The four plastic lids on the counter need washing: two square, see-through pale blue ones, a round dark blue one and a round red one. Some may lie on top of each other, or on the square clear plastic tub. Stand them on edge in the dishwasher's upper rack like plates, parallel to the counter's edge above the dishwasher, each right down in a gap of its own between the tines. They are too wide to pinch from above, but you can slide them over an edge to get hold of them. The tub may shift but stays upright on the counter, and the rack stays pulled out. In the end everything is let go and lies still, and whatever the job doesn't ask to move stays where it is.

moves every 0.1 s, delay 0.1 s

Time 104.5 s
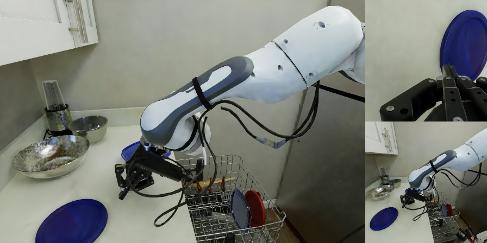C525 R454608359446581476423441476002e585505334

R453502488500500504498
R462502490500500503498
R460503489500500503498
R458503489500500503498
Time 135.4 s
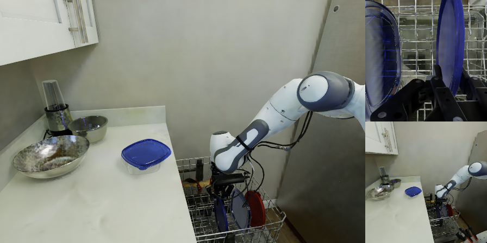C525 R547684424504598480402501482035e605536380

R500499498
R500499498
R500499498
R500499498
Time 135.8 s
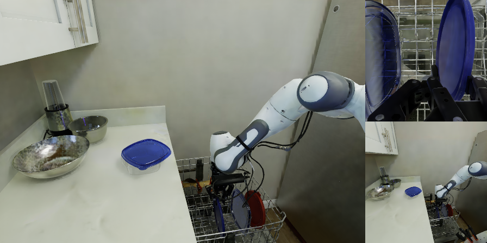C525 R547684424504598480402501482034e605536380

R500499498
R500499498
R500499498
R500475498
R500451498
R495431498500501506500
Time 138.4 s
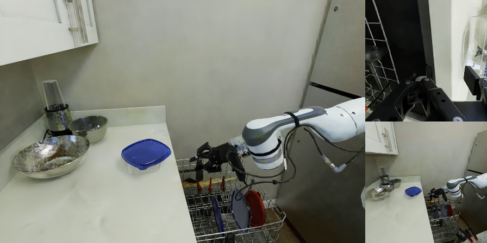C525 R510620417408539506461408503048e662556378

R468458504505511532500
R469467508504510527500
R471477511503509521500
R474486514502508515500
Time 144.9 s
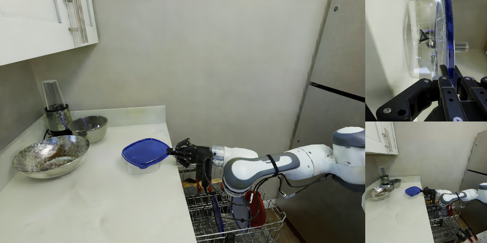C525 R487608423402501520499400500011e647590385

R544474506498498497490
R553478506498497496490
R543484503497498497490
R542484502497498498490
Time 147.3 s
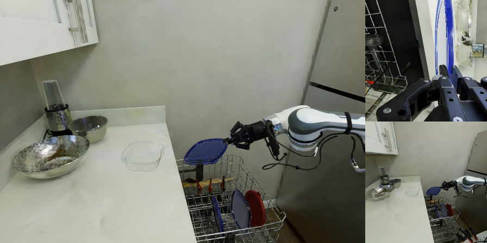C525 R545604430410544496456411509011e689562355

R494512513498491473490
R496512514498491473490
R497512514498491473490
R497512514497491474490
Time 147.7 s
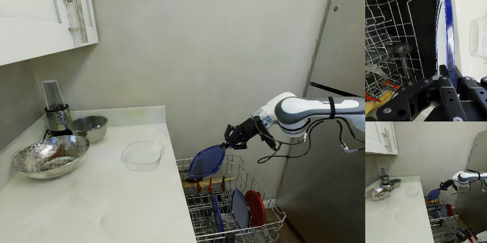C525 R543611430425565484434425506011e678547363

R497513514497491474490
R497516514497491474490
R497517514497491474490
R498517514497491475490
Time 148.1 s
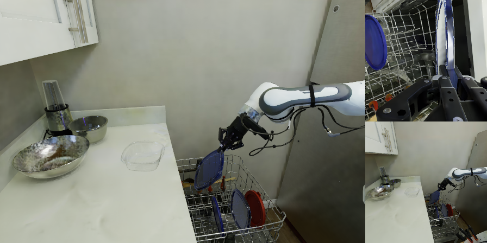C525 R541617430446580474417445501011e664537370

R497519514496491475490
R496522514496491475490
R492530512496491475490
R488538511496491476490e427511527
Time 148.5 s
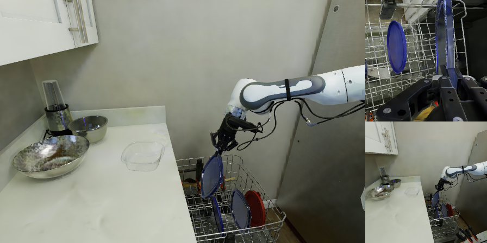C525 R538622431470589466406466495011e646533376

R490535510497493481490
R488540509498494484490
R488543507498494485490
R489547505497494486490
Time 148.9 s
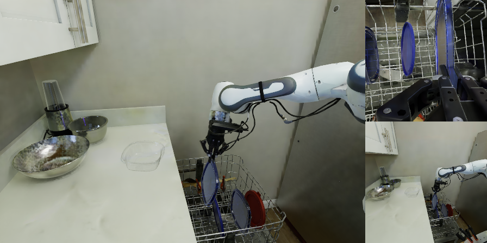C525 R533630431488592463402482489011e629535381

R490543504497496489490
R489544502496497491490
R492543501496497493490
R494543501495497493490
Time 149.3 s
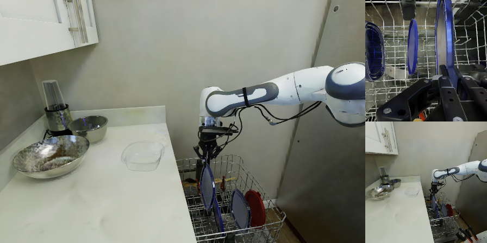C525 R528637432498593462401492485011e618539383

R495541500495498494490
R496539499496498494490
R497537498496498495490
R499535498496498495490
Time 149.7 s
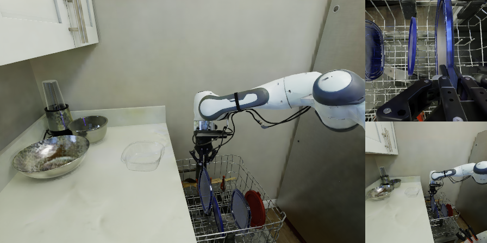C525 R525641432502592461401495483011e613543385

R501534497496499495490
R501534497496499495490
R501535497496499495490
R503533497496499496490
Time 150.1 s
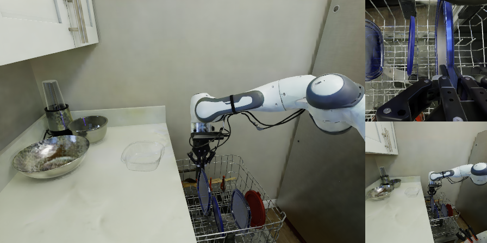C525 R524643432504592461402497483011e609546385

R504531497497499496490
R506529496497499497490
R507528496497499497490
R508528496497499497490
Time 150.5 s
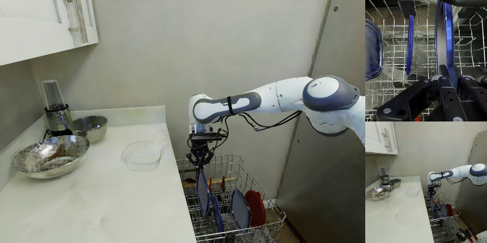C525 R523644432505592461402498483011e608547385

R508528496497499497490
R505526495497499498490
R502521494497500499490
R500513496
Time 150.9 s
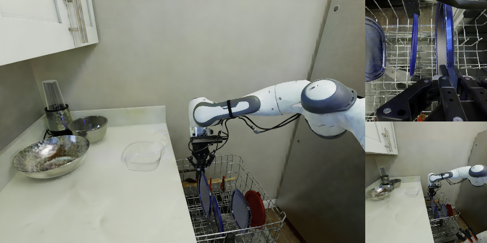C525 R525650432507591459402500482011e608550386

R499504498
R499498500
R500494500
R500495500
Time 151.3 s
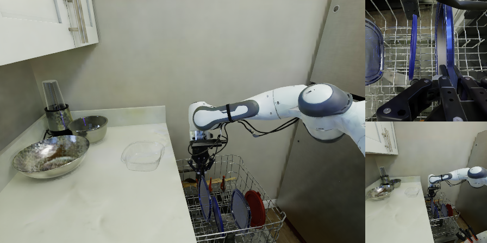C525 R525652431507590458402500482011e607553387

R501496499
R502497499
R502497499
R502498499
R502498499
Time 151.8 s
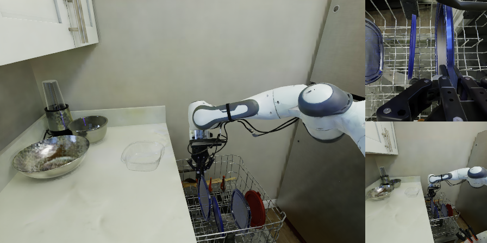C525 R524652431507591458402500482011e607553387

R502499498
R502500498
R502500498
R502501498
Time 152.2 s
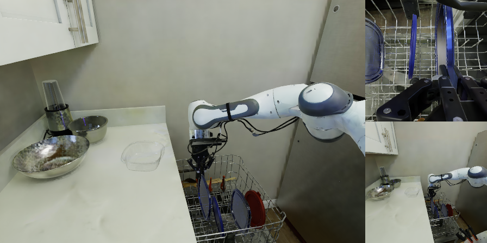C525 R524651431507591458402500482011e607552387

R502501499
hold
hold
hold
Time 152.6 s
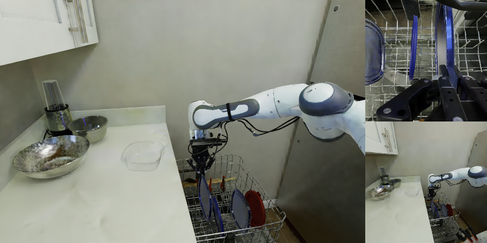C525 R525651431508590458402500482011e608552387

hold
R498500500
R498500500
R500512500
R502525501
R502539501
R501550501
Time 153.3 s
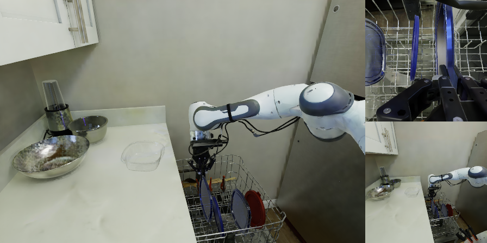C525 R526654431508591458402501482011e608553387

R498548501
R495548502
R493544502
R492540504
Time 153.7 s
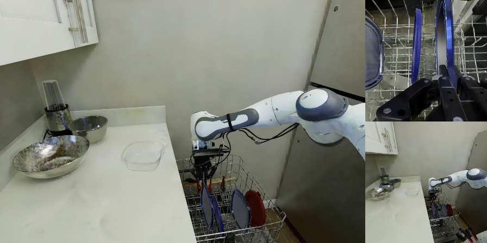C525 R528667430508590458401501483011e608558388

R492532506
R492528507
R493525507e484519499
R493524507e484518499
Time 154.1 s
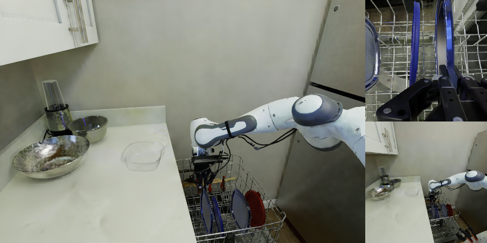C525 R528673429508590458401501484011e607561389

R493523506
R492520504
R492519503
R492519503
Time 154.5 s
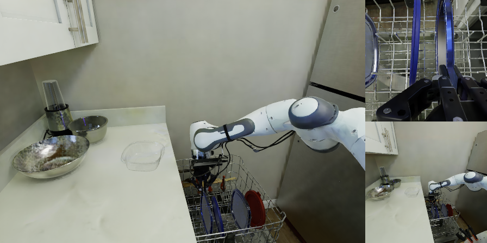C525 R528677430509591459401502483011e605563388

R492520503
R492517503
R492514503
R493513502
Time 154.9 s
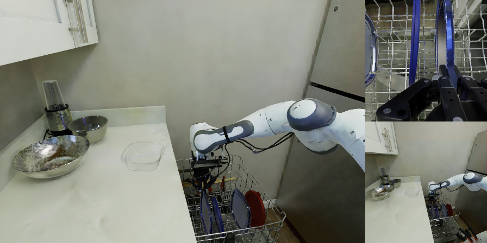C525 R528679430508591459401501483011e605565388

R493513502
R493512501
R495511499
R497508497
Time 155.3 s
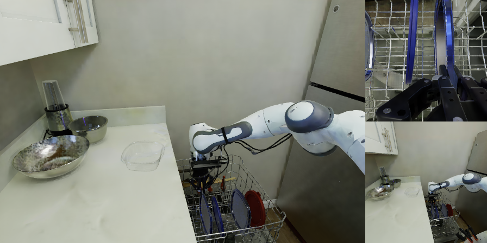C525 R526680432508591460402500482011e603566388

R499507497
R500507497
R501507497
R501504497498500500523
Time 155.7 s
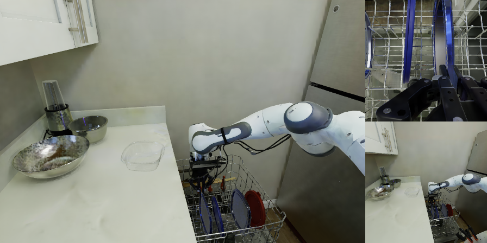C525 R526680432508591460402500482011e603567388

R501502497498500500523
R501481497498500500523
R501458498498500500514
R501435500499500500505
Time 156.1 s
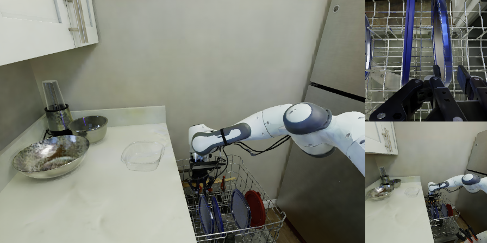C525 R525680431507591459402500482035e603565388

R504419499
R508412498
R512412495
R514436492499501497500e513453491
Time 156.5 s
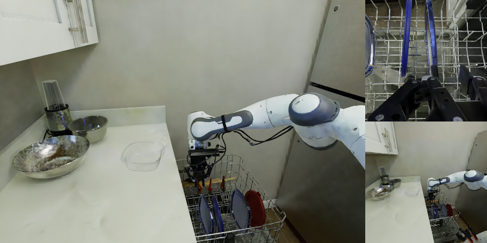C525 R522659433506591459402498481034e604558387

R514460490499501497500e510465493
R514480489499501497500
R515491490499500497500
R514494492499501497500
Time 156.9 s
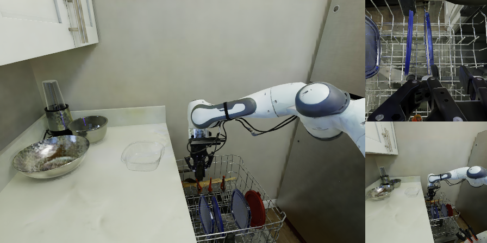C525 R523651433506591459402498481034e605551386

R513492494
R511491496
R508491497
R504493497
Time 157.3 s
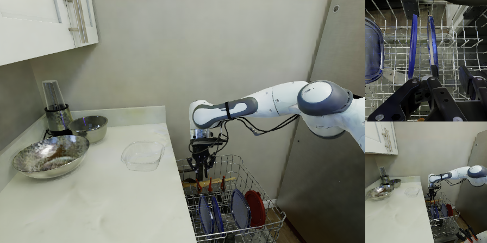C525 R526650432507590458402499482034e606549386

R501497498
R499500498
R498502500
R498503501
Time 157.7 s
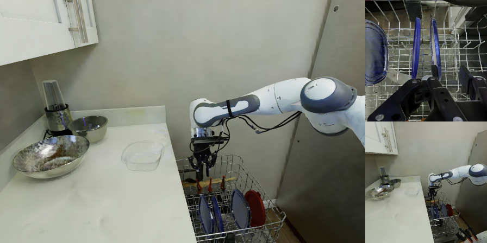C525 R527649431508591458402500482034e607547385

R498502502
R497502502
R497501502
R497501502
R497501502
R497501502
R497501502
R497501502
R497502501
R497502501
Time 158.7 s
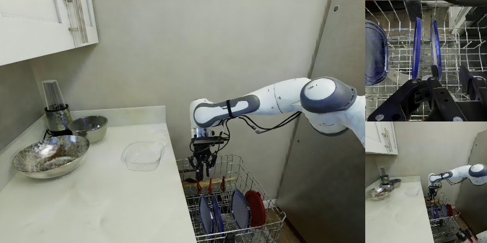C525 R527649431508591458402500482034e607547385

R498502500
hold
hold
hold
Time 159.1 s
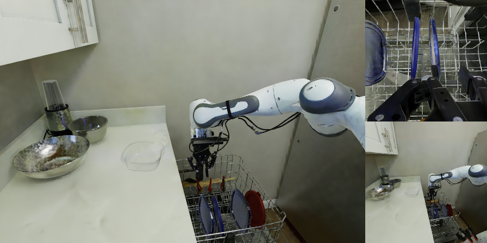C525 R526650431507590458402500482034e607548385

hold
hold
hold
hold
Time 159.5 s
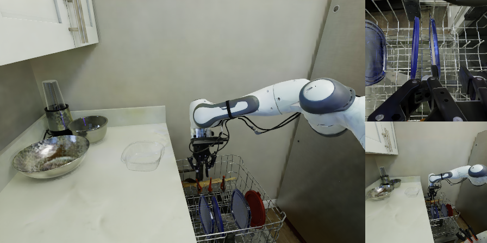C525 R526650431507590458402500483034e607548385

hold
hold
hold
hold
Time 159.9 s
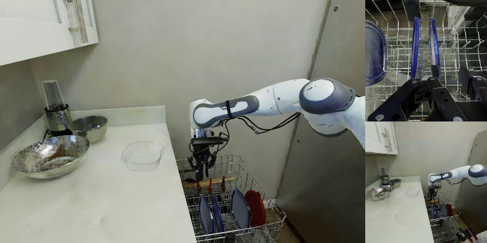C525 R526650431507590458402500483034e607548385

hold
hold
hold
hold
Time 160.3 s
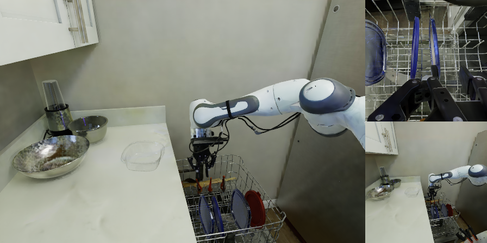C525 R526650431507591458402500482034e607548385

done
